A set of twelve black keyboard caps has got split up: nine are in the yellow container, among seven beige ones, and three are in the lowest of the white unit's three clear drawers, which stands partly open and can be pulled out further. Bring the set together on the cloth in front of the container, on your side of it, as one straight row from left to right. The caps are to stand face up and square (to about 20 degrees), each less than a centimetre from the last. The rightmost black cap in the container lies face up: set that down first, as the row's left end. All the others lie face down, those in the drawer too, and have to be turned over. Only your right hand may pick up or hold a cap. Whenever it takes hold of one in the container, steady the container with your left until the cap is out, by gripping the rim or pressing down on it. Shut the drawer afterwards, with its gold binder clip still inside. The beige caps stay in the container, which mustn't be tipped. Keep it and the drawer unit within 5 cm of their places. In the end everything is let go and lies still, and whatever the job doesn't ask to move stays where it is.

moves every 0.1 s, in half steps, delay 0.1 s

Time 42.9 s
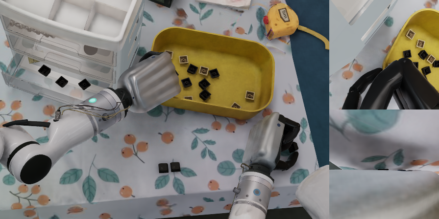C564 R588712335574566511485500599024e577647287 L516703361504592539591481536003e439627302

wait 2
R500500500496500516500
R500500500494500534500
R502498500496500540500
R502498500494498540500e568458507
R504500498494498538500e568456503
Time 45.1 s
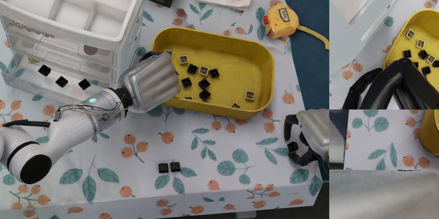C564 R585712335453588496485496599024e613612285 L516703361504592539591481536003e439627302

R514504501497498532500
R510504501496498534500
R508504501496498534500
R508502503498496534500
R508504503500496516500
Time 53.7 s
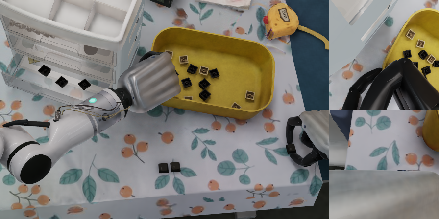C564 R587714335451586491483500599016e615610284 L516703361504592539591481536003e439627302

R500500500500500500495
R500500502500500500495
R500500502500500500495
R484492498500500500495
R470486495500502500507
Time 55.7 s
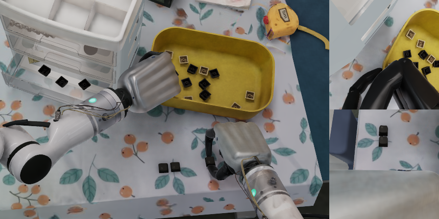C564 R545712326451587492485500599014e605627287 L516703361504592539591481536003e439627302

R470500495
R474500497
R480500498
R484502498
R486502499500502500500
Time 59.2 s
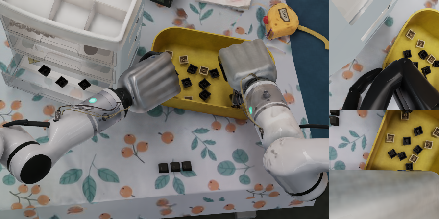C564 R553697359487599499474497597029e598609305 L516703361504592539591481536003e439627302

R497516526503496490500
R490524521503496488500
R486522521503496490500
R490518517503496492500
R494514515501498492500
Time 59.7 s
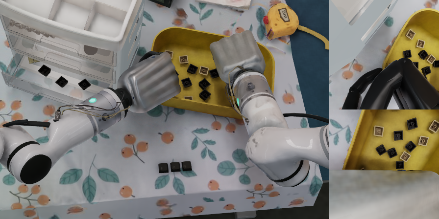C564 R553701365496600502471497596029e592612308 L516703361504592539591481536003e439627302

R493514511501498494500
R491510511502498496500
R493510509502496496500
R493510509501496494500
R495508510
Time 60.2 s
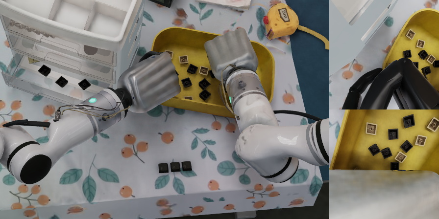C564 R552704368501600503469498595029e589615309 L516703361504592539591481536003e439627302

R493504505
R496502502
R496500500
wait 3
R493510507503498492500
R491520513503496486500
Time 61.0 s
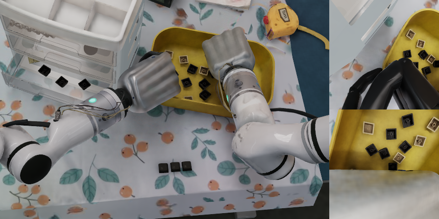C564 R552705369504600503468498595029e587616310 L516703361504592539591481536003e439627302

R489522513503494486500
R495518512503496488500
R495516510503496490500
R497512508503498492500
R497512506503496490500
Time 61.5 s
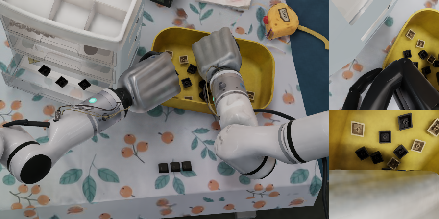C564 R550710372513599506465499594029e581620311 L516703361504592539591481536003e439627302

R498512504503496486500
R498512502503496486500
R498508502503496492495
R500506502502498496495
R502502502500500498495
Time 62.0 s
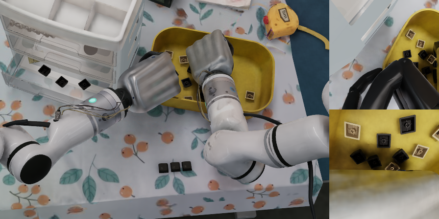C564 R549712373521597509462500592029e577623311 L516703361504592539591481536003e439627302

R500502500500500498495
R500502498500500500495
R500502498500500500495
R500502498500500500495
R500500498500500500495
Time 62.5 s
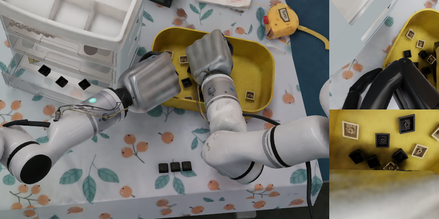C564 R549712373522597510461500592021e576624311 L516703361504592539591481536003e439627302

R502500500500500500495
R502500500500500500495
R500500500500500500495
R500500500500500500495
R500500500500500500495
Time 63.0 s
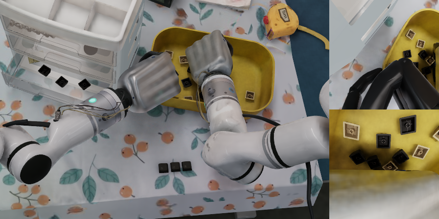C564 R549713373522597509461500592014e577623311 L516703361504592539591481536003e439627302

R511482489495500514495
R520464478489500525507
R544446462487500531500
R552440445484500535500
R561442434482500534500
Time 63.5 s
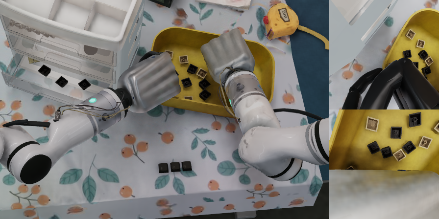C564 R554705368503600502461499592014e590613309 L516703361504592539591481536003e439627302

R560444430482498534500
R551458431485500529500
R543468434488500523500
R526474442490498521500
R522484440490500519500
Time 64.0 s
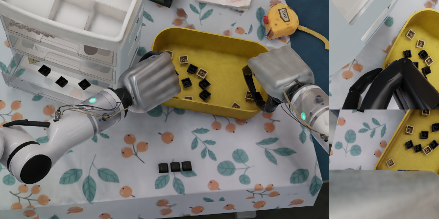C564 R565694351475596489461500592014e612595293 L516703361504592539591481536003e439627302

R513492433490500523500
R507498432490500521500
R508520443490500521500
R504540446489500525500
R509548453490500519500
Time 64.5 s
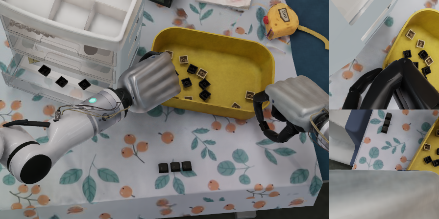C564 R566694335454587481460499592014e618594282 L516703361504592539591481536003e439627302

R508550477492500517500
R504548496492500517500
R506546501495500514500
R502536502497498510500
R500526502497498508500
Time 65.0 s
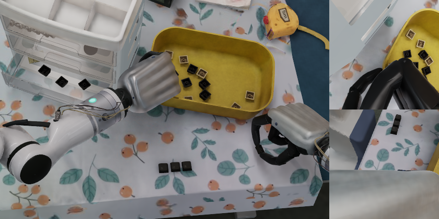C564 R567705330441576474461501592014e617605281 L516703361504592539591481536003e439627302

R500520504497498512500
R500516504494500515500
R504518502495500512500
R502516502497498512500
R500514502497498510500
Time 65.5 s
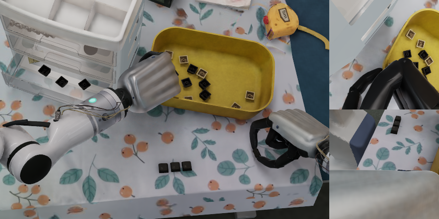C564 R567710330432567471461501592014e614612283 L516703361504592539591481536003e439627302

R500514504495498514500
R498512504492498521500
R502512502497498512523
R502506502502498500523
R500502500502500498512
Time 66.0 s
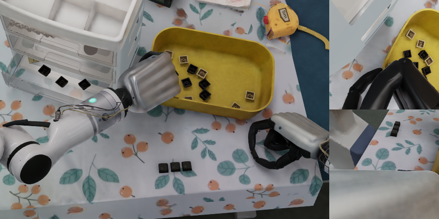C564 R567712330424557467461500592020e611620284 L516703361504592539591481536003e439627302

R498500500500500500505
hold
hold
hold
hold
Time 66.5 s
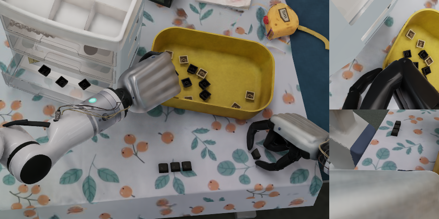C564 R567713330425557467461500592024e611620284 L516703361504592539591481536003e439627302

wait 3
R502500502506500485500
R502500502513500471500
R494494497513502469500
R493496493511504471500
R490494495509504471500
R490494497511502471500
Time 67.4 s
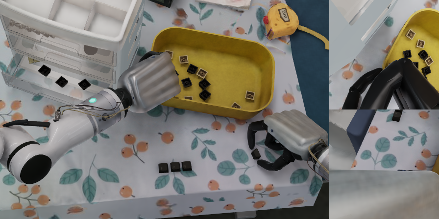C564 R569713331445580476460500592024e615613281 L516703361504592539591481536003e439627302

R488494497511502471500
R492496495511504471500
R488496497511504473500
R488496497513502471500
R488496499515502471500
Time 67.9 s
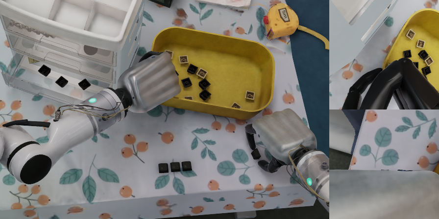C564 R569713331470594485461502592024e617613276 L516703361504592539591481536003e439627302

R490496499515504471500
R490498497513504471500
R490500495513504471500
R492502497513504469500
R494502495513504469500
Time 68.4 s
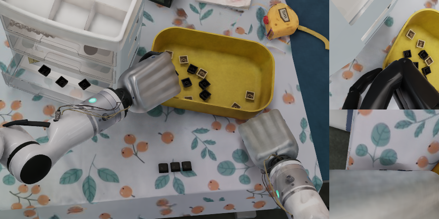C564 R568713331501600499462501592024e613624274 L516703361504592539591481536003e439627302

R494502497513502469500
R498502496513502467500
R498502498515502467500
R498504496515504467500
R500504496514504465500
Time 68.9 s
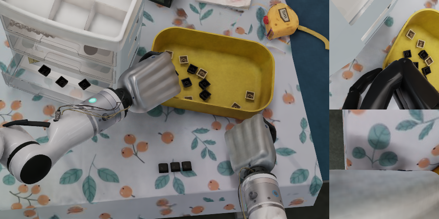C564 R568712331531594512463501593024e602638272 L516703361504592539591481536003e439627302

R498502498514502465500
R498502498513502467500
R500502498513502469500
R500502498510502481495
R500502498505500490495
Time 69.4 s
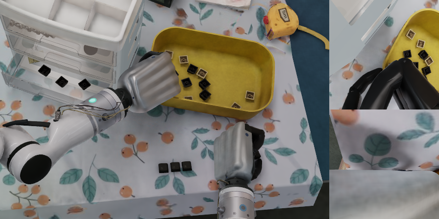C564 R568713331559578522464500593025e588649269 L516703361504592539591481536003e439627302

R502500498500500496495
R502500498500500500495
R500500498500502500495
R500500498500502500495
R500500498500500500495
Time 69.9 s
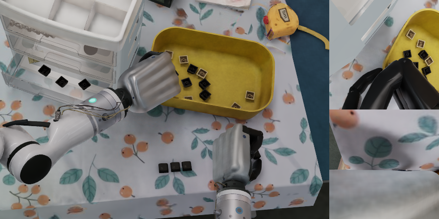C564 R568713331561576523464500593019e586650268 L516703361504592539591481536003e439627302

R502500500500500500495
R502500500500500500495
R500500500500500500495
R500500500500500500495
R500488500496502516495
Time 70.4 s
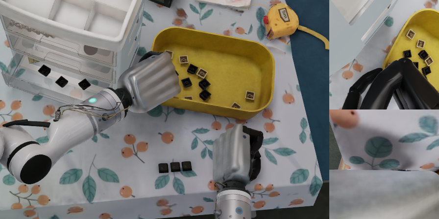C564 R568713331561576523464500593014e586650268 L516703361504592539591481536003e439627302

R500478500492504533507
R502464502492506539500
R502456500490506539500
R498444500490504539500
R496438500490504539500
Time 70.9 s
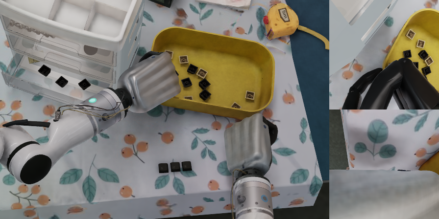C564 R568706330537591515469497595014e598642270 L516703361504592539591481536003e439627302

R476452498490504541500
R456468493492504539500
R445496488490504539500
R443516488490504539500
R449528489490504537500
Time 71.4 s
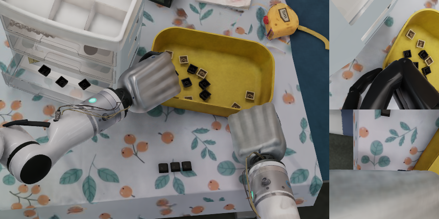C564 R561698329506600507474495596014e607633271 L516703361504592539591481536003e439627302

R451532489490504537500
R453536489490504537500
R457534489492504533500
R475524493494502519500
R479520494494500519500
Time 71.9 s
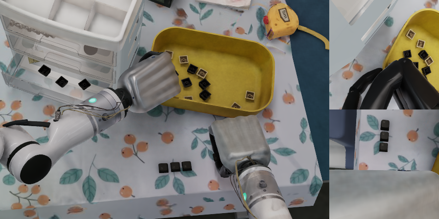C564 R548706326471596499481495598014e607634269 L516703361504592539591481536003e439627302

R478518498495502526500
R484520496494502521500
R494512497497500510500
R494508499497500514500
R492510497494502521500
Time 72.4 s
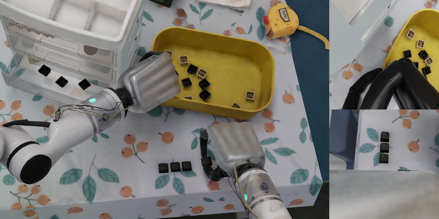C564 R543710325455589495483496598014e608633268 L516703361504592539591481536003e439627302

R496514498494502521500
R498508500497502510500
R500510498496502516500
R494508499492504533500
R504518496491502525500
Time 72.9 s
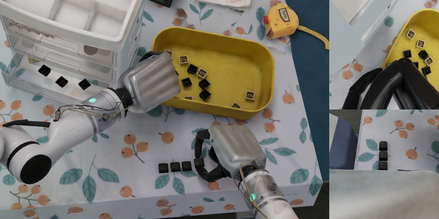C564 R539711325435575493487498599014e609632266 L516703361504592539591481536003e439627302

R508516499494500515500
R504508500497500508524
R506506501500500500524
R500502500500500500512
R500502500500500500505
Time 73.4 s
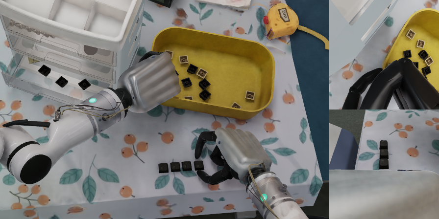C564 R540713325427568491488500599024e611630266 L516703361504592539591481536003e439627302

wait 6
R503478510501496494500
R506454521503492488500
R513430550505490488508
R519424570505490488508
R519424588507488487506
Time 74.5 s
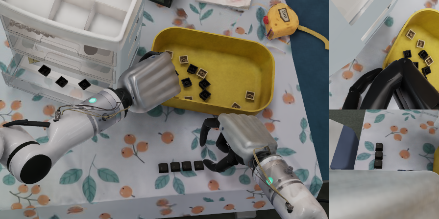C564 R543705330433573488483500599028e613623272 L516703361504592539591481536003e439627302

R511430592507488487500
R497450584505490486500
R484466575505490488500
R477474566503490490500
R475488568505492488500
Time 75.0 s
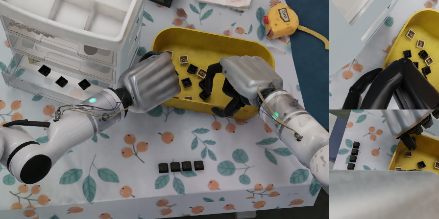C564 R543693351442581486475499597029e612609290 L516703361504592539591481536003e439627302

R467500565505492488500
R464506555503492492500
R476504536503494494500
R488516521503496494500
R491528513503496494500
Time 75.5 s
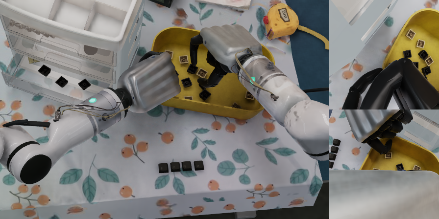C564 R537694364449585485470499595029e604607301 L516703361504592539591481536003e439627302

R491530509500496496500
R493524507500498496500
R495518508
R495514506500498496500
R497512506
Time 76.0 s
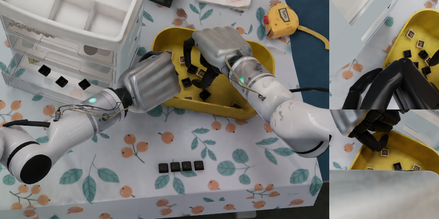C564 R536700366452587485468499595029e600612303 L516703361504592539591481536003e439627302

R495512506502496498500
R495514506
R498514504500498498500
R498506502
hold
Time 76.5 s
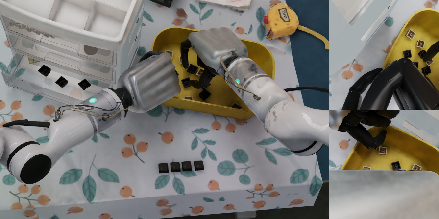C564 R535703367454588485467499594029e598614303 L516703361504592539591481536003e439627302

hold
hold
R500514500500498496500
R500528500503496494500
R500532500503496492500
R500528498501498494500
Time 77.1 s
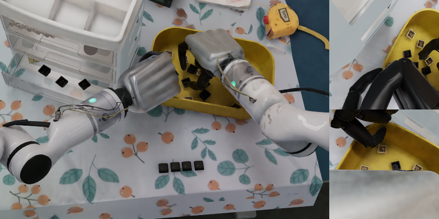C564 R535706367457589485465499593029e597616304 L516703361504592539591481536003e439627302

R502520500
R502512502500498496500
R500512500500496496500
R498514500503496494500
R500516498501496494500
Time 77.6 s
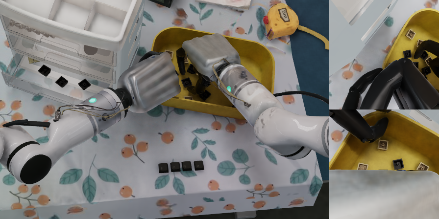C564 R535710367461591485463500593029e595619304 L516703361504592539591481536003e439627302

R500510500
R500506502500498498495
R498504500502498498495
R500504498500498498495
R500502498500500500495
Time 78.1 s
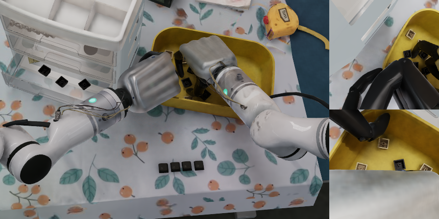C564 R535713367464592485461500592029e594620304 L516703361504592539591481536003e439627302

R502502498500500500495
R502500500500500500495
R502500500500500500495
R500500500500500500495
R500500500500500500495
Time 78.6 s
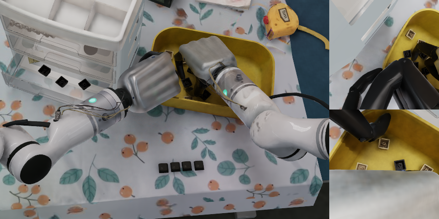C564 R535713367464592485460500592018e593620304 L516703361504592539591481536003e439627302

R500500500500500500495
R500500500500500500495
R500500500500500500495
R500500500500500500495
R506478497505500486495
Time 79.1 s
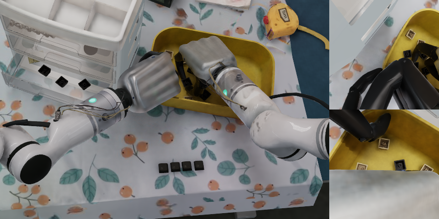C564 R535713367464592485460500592014e594619304 L516703361504592539591481536003e439627302

R511456493511500475507
R527436477513498471500
R549434457513500469500
R559448454513502473500
R549462455510500477500
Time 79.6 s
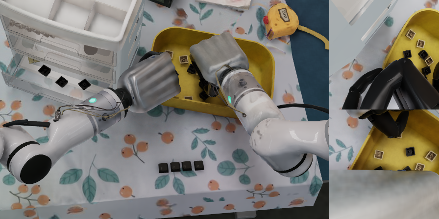C564 R543701362487599494461500592014e595611307 L516703361504592539591481536003e439627302

R549472459508500479500
R547474457508500479500
R547474453510500477500
R543478450508500479500
R534488441508500479500
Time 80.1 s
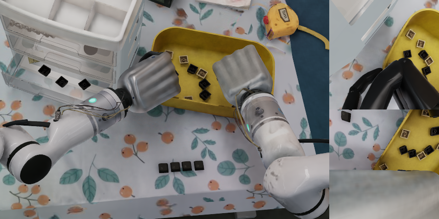C564 R556694351508600504460500592014e597611305 L516703361504592539591481536003e439627302

R527492432508500477500
R521500430506502481500
R514522439508502481500
R512546445510500477500
R507550452508500479500
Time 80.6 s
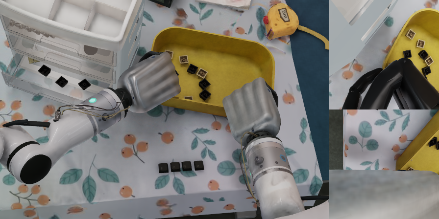C564 R562693338526596512461499592014e596622301 L516703361504592539591481536003e439627302

R504548476508500479500
R501546494508500481500
R500544498508500483500e477546465
R500536498505500486500e486538464
R500524498503502492500
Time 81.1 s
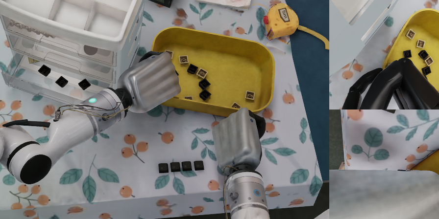C564 R563705332543589519460500592014e587638293 L516703361504592539591481536003e439627302

R500516502505502488500
R500516500508500485500
R498518500508500485500
R500516500508500485500
R500510500505500490500e493518475
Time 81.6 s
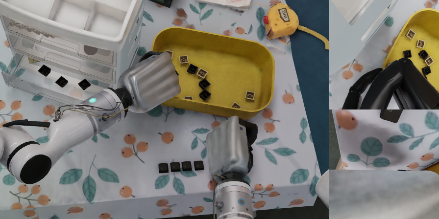C564 R563710332553582523460500592014e581645288 L516703361504592539591481536003e439627302

R500510498505500486500e489520471
R502512498508502481500
R498510500505502488523
R498504500500500496523
R502500500500500500512
